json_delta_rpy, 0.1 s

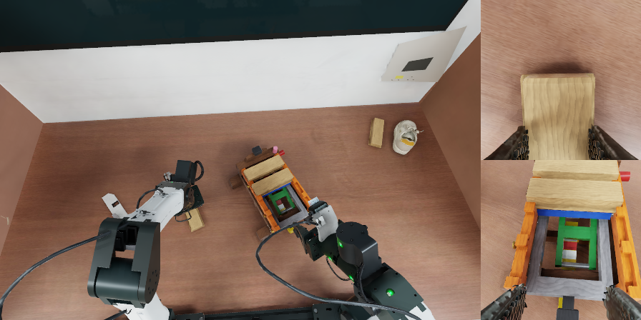R 231 -138 189, 73 36 -58, 44 -90 0, 50. L 365 208 24, 25 9 -96, 36 -93 0, 38. Camera 57 43 865, 48 -3 -88, -7 -100 -1

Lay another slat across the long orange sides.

{"left": {"position": {"x": -0.9, "y": -0.6, "z": 11.5}, "rotation": {"roll": 0.0, "pitch": 0.1, "yaw": -0.3}, "grip": 0.00}}
